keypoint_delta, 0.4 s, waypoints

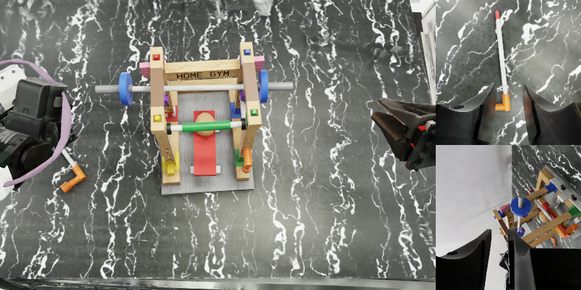R 264 517 244, -29 47 84, -5 87 -50, 19. L -307 694 273, -36 75 56, 82 -3 57, 29. Camera 803, 2 94 34, 100 -2 0

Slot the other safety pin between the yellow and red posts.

R500500500500504498500496502 L503531496511529465505523457
